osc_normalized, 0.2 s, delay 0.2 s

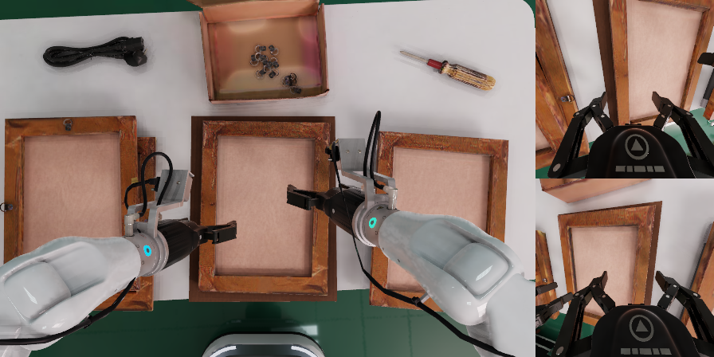R 485 -105 48, 24 25 -94, 4 -97 -25, 100. L 417 94 46, 12 -27 -96, -5 -96 26, 95. Camera 447 -6 856, 7 -1 -100, 0 -100 1

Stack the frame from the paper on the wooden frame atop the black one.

[0.021, 0.022, -0.079, 0.000, 0.000, 0.000, -0.95, 0.013, -0.007, -0.086, 0.017, -0.001, -0.001, -0.84]
